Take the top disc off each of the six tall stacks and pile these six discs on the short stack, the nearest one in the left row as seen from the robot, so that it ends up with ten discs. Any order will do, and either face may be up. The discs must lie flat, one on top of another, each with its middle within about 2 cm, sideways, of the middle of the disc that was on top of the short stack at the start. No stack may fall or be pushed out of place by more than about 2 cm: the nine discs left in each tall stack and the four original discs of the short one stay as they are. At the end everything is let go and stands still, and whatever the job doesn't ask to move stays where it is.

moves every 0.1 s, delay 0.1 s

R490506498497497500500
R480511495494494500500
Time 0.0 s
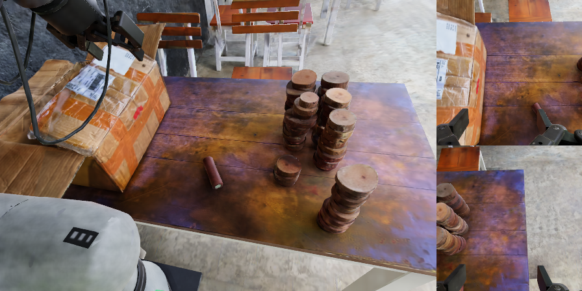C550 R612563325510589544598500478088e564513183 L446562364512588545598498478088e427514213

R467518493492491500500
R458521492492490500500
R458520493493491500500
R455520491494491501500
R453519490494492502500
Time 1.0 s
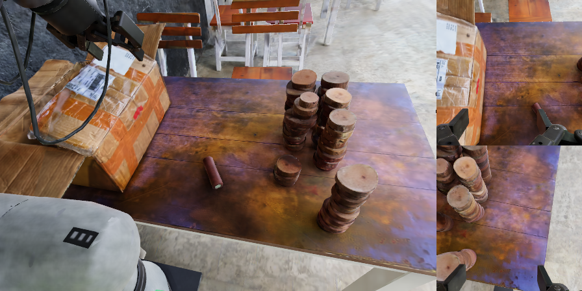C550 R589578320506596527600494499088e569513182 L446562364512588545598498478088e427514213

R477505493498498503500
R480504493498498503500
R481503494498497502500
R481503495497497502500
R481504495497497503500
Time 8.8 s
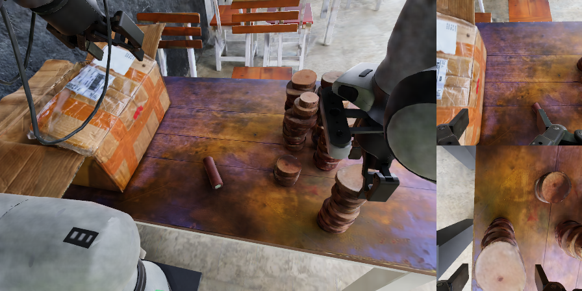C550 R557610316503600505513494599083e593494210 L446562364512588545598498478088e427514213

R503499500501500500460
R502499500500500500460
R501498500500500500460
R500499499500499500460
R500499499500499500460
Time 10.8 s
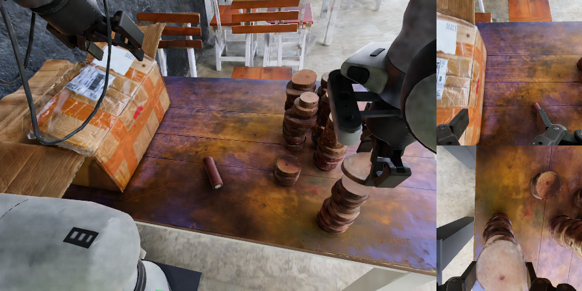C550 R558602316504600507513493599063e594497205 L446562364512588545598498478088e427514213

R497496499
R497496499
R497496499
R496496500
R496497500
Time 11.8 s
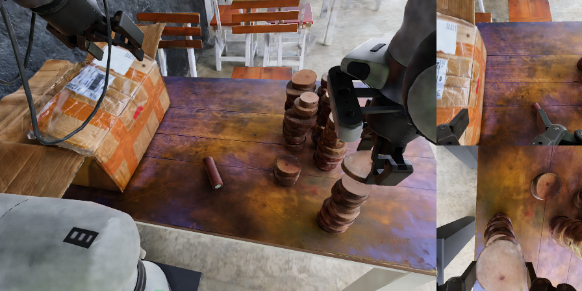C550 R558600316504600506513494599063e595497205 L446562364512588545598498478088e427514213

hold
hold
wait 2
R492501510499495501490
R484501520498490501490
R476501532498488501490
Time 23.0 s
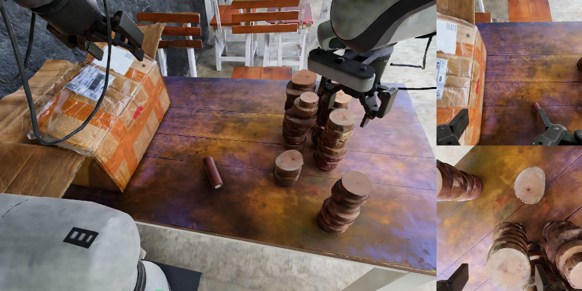C550 R563607355502600498439503579083e581487251 L446562364512588545598498478088e427514213

R500510508
R500508508
R500508508
R500508508
R500507507499501500460
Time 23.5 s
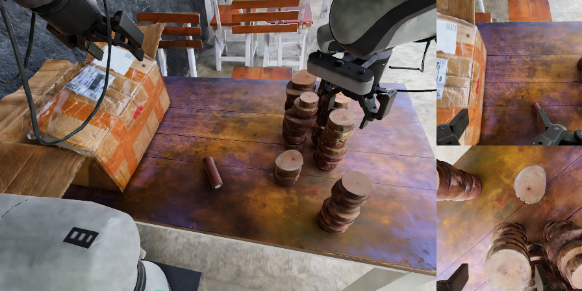C550 R563609355502600499439503579083e581487252 L446562364512588545598498478088e427514213

R500505506499500500460
R499502506499500500460
R499499504500500500460
R499499502499500500460
R499499499499500501460
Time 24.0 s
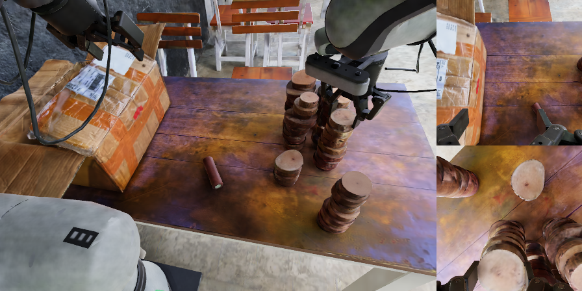C550 R563610357503600498439503579059e580487255 L446562364512588545598498478088e427514213

R499499498499500501460
R499499497
R499499497
R499499498
R499499498
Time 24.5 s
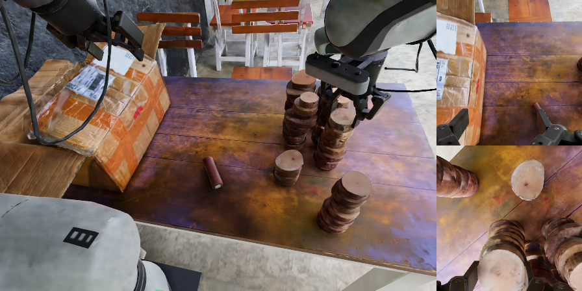C550 R563610357503600498439503579059e579487255 L446562364512588545598498478088e427514213

R499497498
R499495499
R499488499
R499482500
R499474499
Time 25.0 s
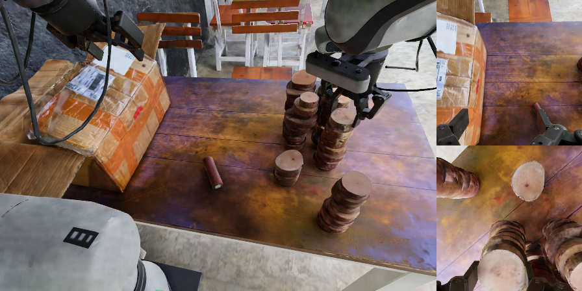C550 R563609357503600497439504579059e580487255 L446562364512588545598498478088e427514213

R499468498
R498473497
R498480495
R498488494
R498493494
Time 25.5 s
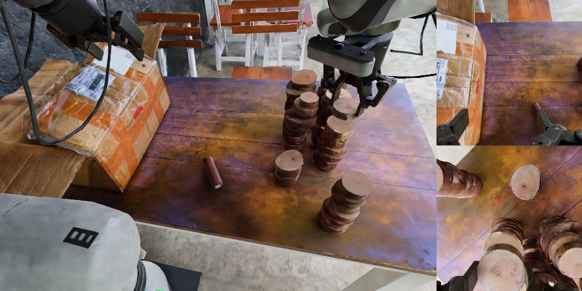C550 R563603358503600496440505579059e580487253 L446562364512588545598498478088e427514213

R498494494
R498494494
R499495494
R499496494
R500498495
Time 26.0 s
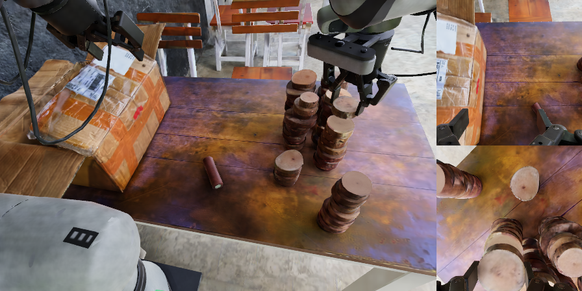C550 R562601358502600497439504579059e581487252 L446562364512588545598498478088e427514213

R501500496
R501501498
R502502500
R502501502
R502501503
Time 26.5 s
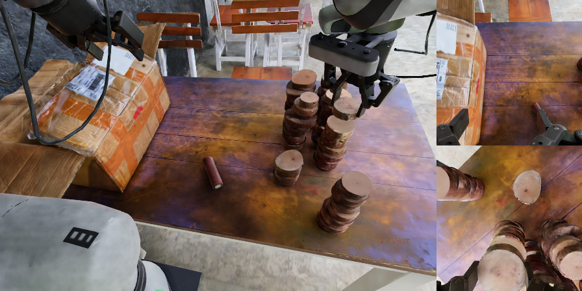C550 R562601356502600497439504579059e581486250 L446562364512588545598498478088e427514213

R501501503
R501501503
R501501503
R501501503
R501501503
R501501503
R501501502
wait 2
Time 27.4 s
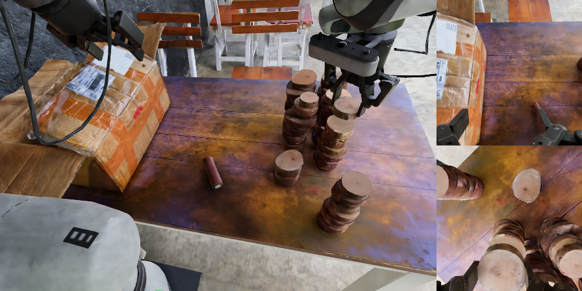C550 R563601356502600498439503579059e581486250 L446562364512588545598498478088e427514213

R488501497
R476501493501500500490
R463501488
R456501484
R454500482501500502490
R454500481
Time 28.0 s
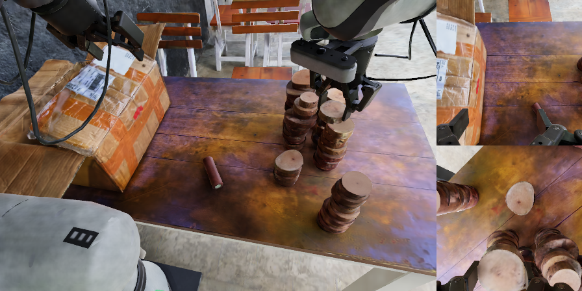C550 R551602354504600499439503579059e580486250 L446562364512588545598498478088e427514213

R454501480501500503490
R453501479500500504490
R460514481500500504490
R467526484500501505490
R476531487499501504490
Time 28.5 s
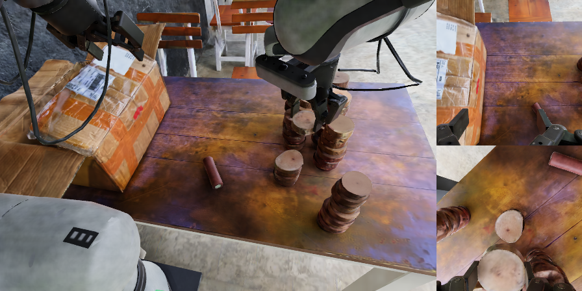C550 R536604348503600501438501579059e577487250 L446562364512588545598498478088e427514213

R484540491499501504490
R489543495498501503490
R491537497498501503490
R492534497497502503490
R492528498498502503490
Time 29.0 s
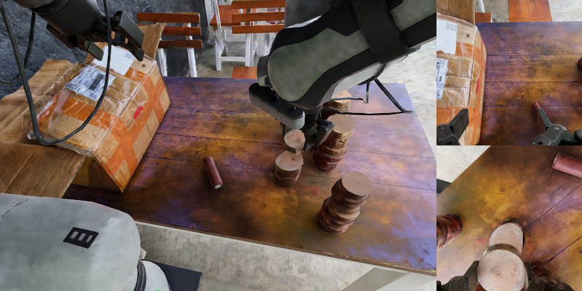C550 R534618347502600502438500579059e575487254 L446562364512588545598498478088e427514213

R493524498498502503490
R493518498498501503490
R494516498498501502490
R494514498498501502490
R494514498498501502490
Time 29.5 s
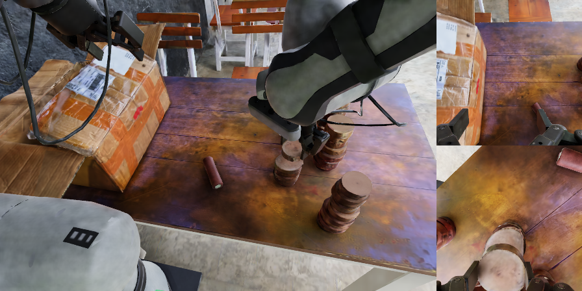C550 R534624347502600501438500579059e572488259 L446562364512588545598498478088e427514213

R494514498498501503490
R494512498498501503490
R494512498499501502490
R495512498
R495510497
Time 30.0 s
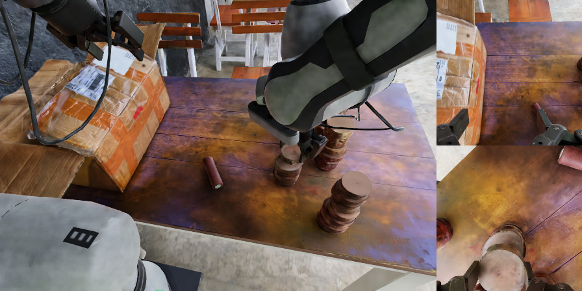C550 R534627347502600501439500579059e571489261 L446562364512588545598498478088e427514213

R495508497
R495506497
R495504498
R496504498
R496503498498501502520
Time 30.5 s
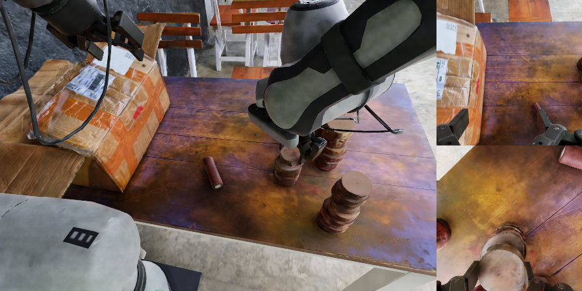C550 R533628347502600501438500579059e571489262 L446562364512588545598498478088e427514213

R496503498498501502520
R496502498499500502520
R497501500499499501513
hold
hold
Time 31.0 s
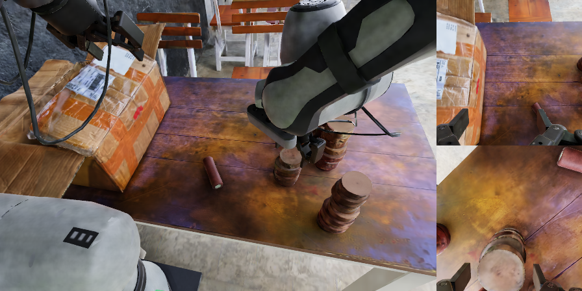C550 R532629346500600500440500580079e570489262 L446562364512588545598498478088e427514213

hold
R501499502
hold
hold
hold
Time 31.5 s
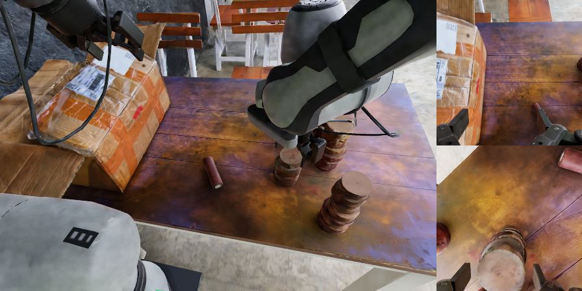C550 R532629346500600500439500579079e570489262 L446562364512588545598498478088e427514213

R500490500
R500480500
R501461499
R501444497
R503428495
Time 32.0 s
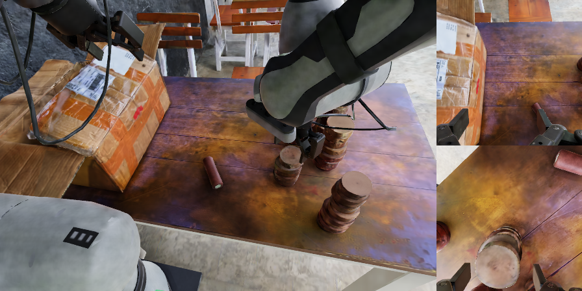C550 R532625348500600499439501579079e571489261 L446562364512588545598498478088e427514213

R505419494501501501500
R516434501501502501500
R528453510
R535472516500503500500
R540487522500503499500
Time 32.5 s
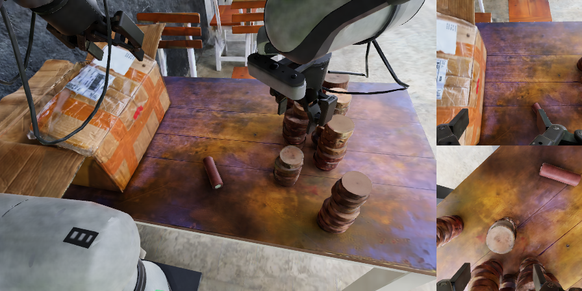C550 R535602351498600500440499580079e577487251 L446562364512588545598498478088e427514213

R542494525499503499500
R541498528499503499500
R541500530499503499505
R540501532498503499505
R538501532498503499500
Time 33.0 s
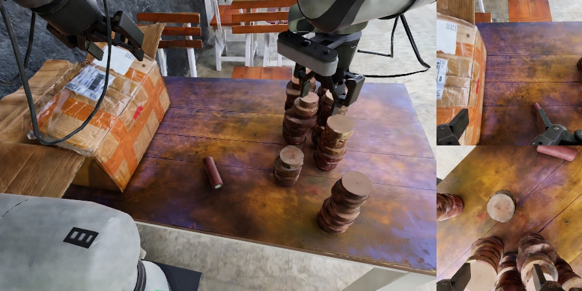C550 R550600362498600501442498582083e578487254 L446562364512588545598498478088e427514213

R526500523
R523500520
R520499517
R521498515499502499500
R521498514
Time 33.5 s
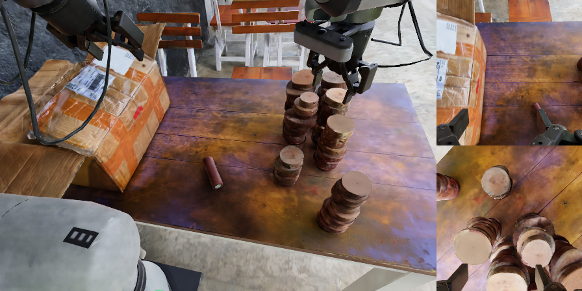C550 R558601370498600500444499583084e577488261 L446562364512588545598498478088e427514213

R518498511
R516498509498502500500
R514498507
R513498507
R513499507
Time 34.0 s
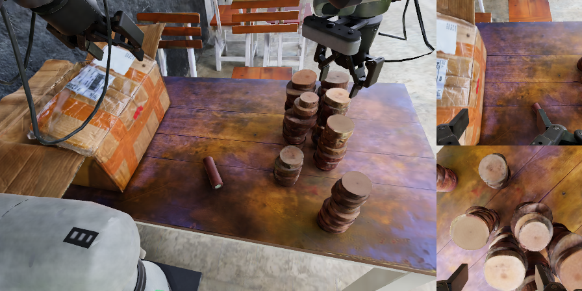C550 R562601374498600500445499583084e577489264 L446562364512588545598498478088e427514213

R513499506499502500500
R513499506
R511498504
R508498502
R506498500
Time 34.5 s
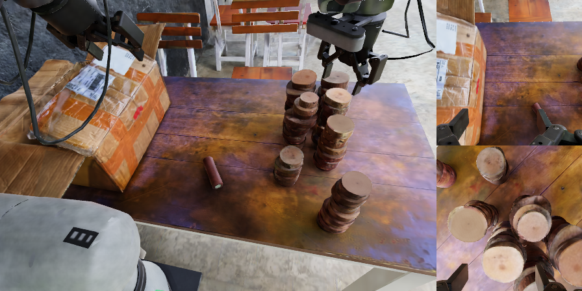C550 R564601376498600500445499584084e577489265 L446562364512588545598498478088e427514213

R506498499
R506498499
R506498499
R505498500
R503499500
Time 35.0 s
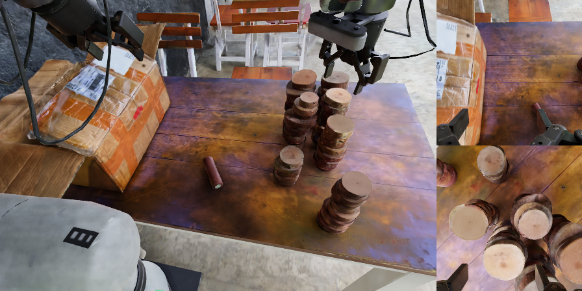C550 R565601376498600500446499584084e577489265 L446562364512588545598498478088e427514213

hold
hold
hold
hold
hold
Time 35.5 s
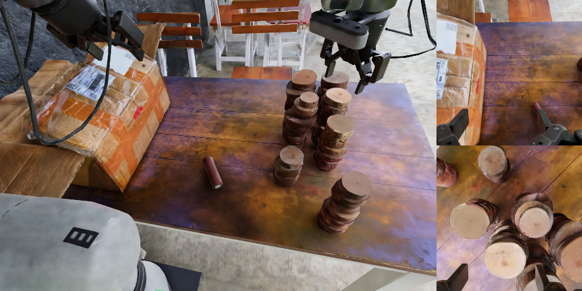C550 R566601376498600499446500584084e577490266 L446562364512588545598498478088e427514213

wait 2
R500508501
R500517503
R500524503
R499527503
R498525502
R498521501
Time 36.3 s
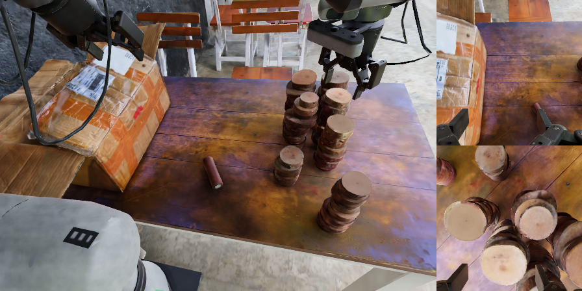C550 R566606376499600498446501584084e576491269 L446562364512588545598498478088e427514213

R498513499
R499507498
R499503498
R499501498
R498501497
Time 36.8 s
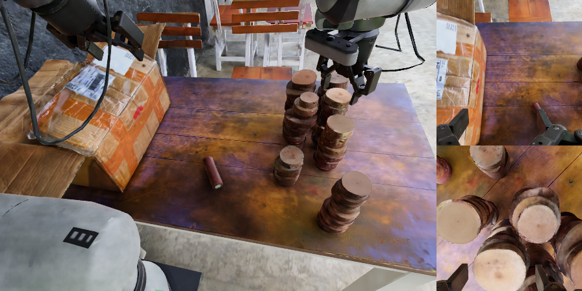C550 R566610377499600497446502584084e575492272 L446562364512588545598498478088e427514213

R498501497
R499501497501500501460
R499500496501500501460
R499498496501500501460
R500497497501500501460
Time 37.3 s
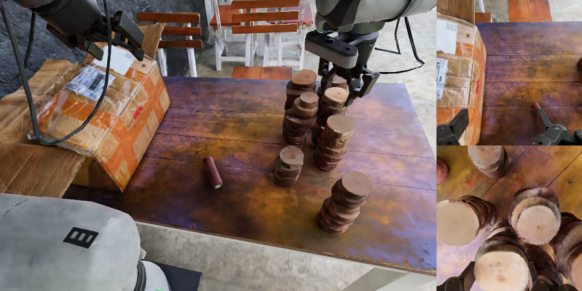C550 R566611377498600499446500584064e575492271 L446562364512588545598498478088e427514213

R500497497500500500460
R500497497500500500460
R500497498500500500460
R500498499
hold
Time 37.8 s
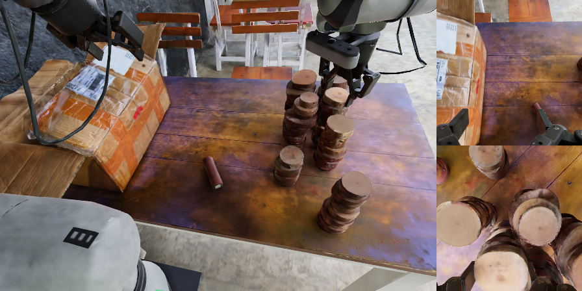C550 R566611376498600499446499584064e575491270 L446562364512588545598498478088e427514213

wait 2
R500498500
R500496500
R500489500
R500483500
R501476500
R501471500
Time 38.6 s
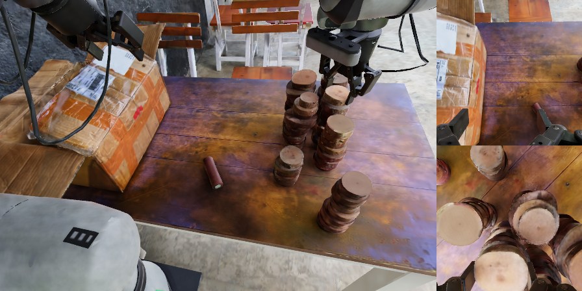C550 R565608376497600500446499584064e576491269 L446562364512588545598498478088e427514213

R502477502
R502485503
R503494503
R503499503
R503500503
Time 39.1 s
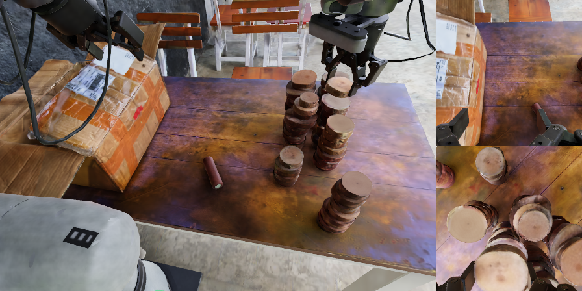C550 R565602375496600500446498584064e577489265 L446562364512588545598498478088e427514213

R503499504
R504500505
R503501505
R502503504
R501504503
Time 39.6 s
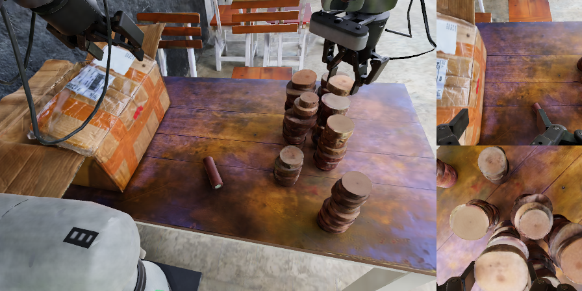C550 R565601376497600499446499584064e577490266 L446562364512588545598498478088e427514213

R500504503
R500502502
hold
hold
hold
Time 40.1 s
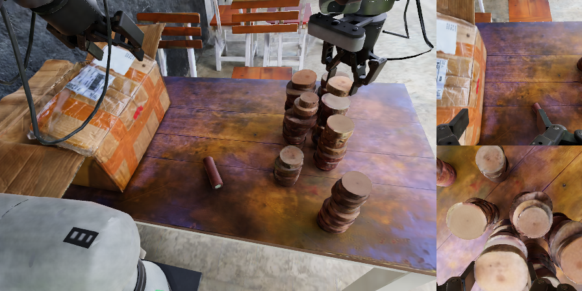C550 R565602377498600499446500584064e576490267 L446562364512588545598498478088e427514213

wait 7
R491499490
R482499482
R472499472
R466499463
R466498460
R465497458502500500490
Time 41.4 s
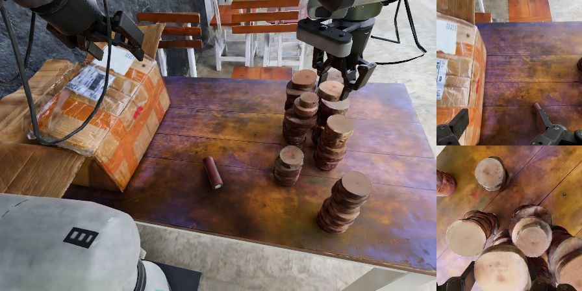C550 R557603371499600497447502584064e576489264 L446562364512588545598498478088e427514213

R466497458
R466498460
R465499460
R465499461
R467500462
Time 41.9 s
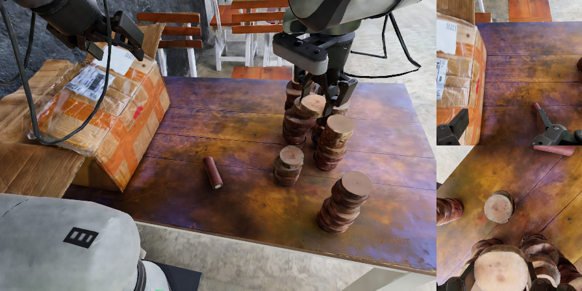C550 R543602358500600497447502585064e576487256 L446562364512588545598498478088e427514213

R469509464503499500490
R472519466503499500490
R478521473
R487530481
R494533489
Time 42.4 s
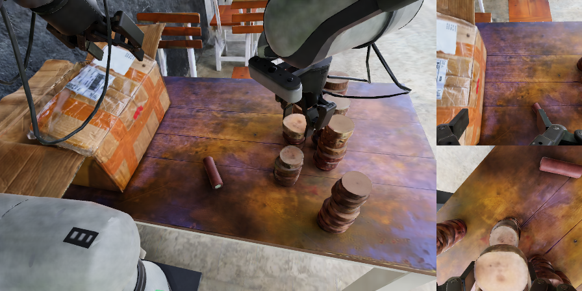C550 R533607347501600498446502584064e576487252 L446562364512588545598498478088e427514213

R498530494
R499531497
R498529499
R497528500
R497522500
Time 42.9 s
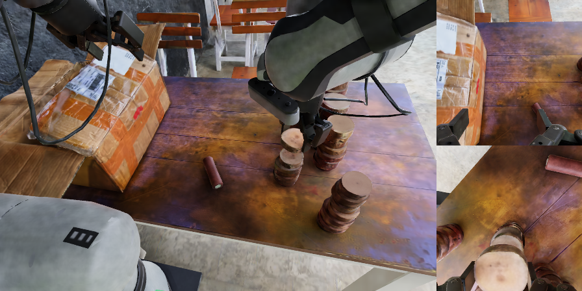C550 R533616346500600499446501584064e574487254 L446562364512588545598498478088e427514213

R497519500
R498517500
R498516500
R498516499
R498513499
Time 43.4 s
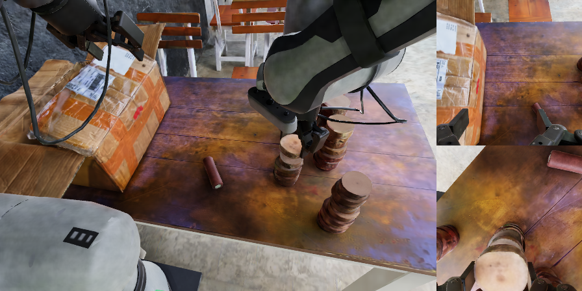C550 R533621346500600499446501584064e573488257 L446562364512588545598498478088e427514213

R498513499
R498514499
R498512499
R498511499
R498508499
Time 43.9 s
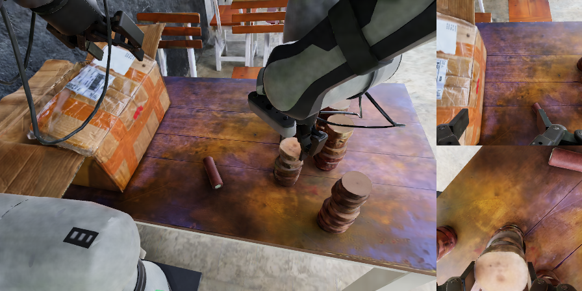C550 R533623346500600499446501584064e572488259 L446562364512588545598498478088e427514213

R498507499
R498506499501501500520
R498506499501501500520
R498505499501500500520
R498504499501500500513
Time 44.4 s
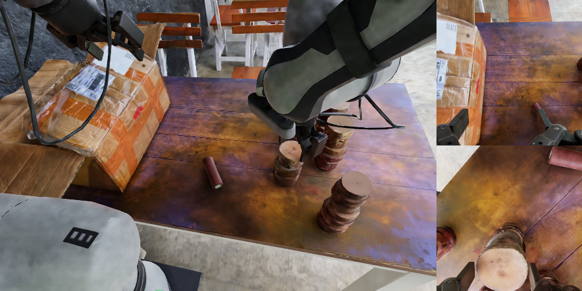C550 R533624346500600500447500585083e572488259 L446562364512588545598498478088e427514213

R499502499
hold
hold
hold
hold
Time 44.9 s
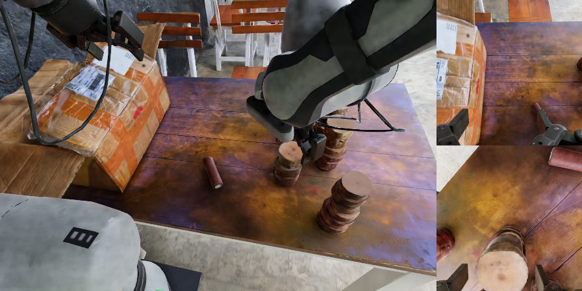C550 R532625346500600500447500585084e572488259 L446562364512588545598498478088e427514213

hold
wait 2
R500489500
R500478500
R500458500
R501439499
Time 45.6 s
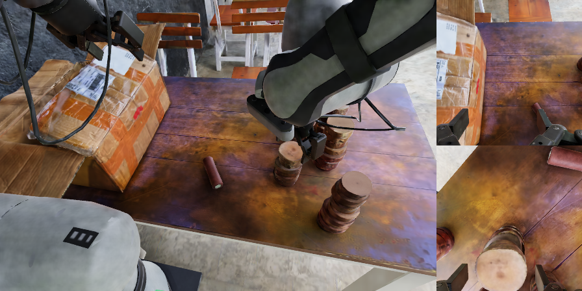C550 R532624346500600500447500585084e572488258 L446562364512588545598498478088e427514213

R507430505500507500500
R514428511500513501500
R523448521500516500500
R530469529499515500500
R532487534498515500500
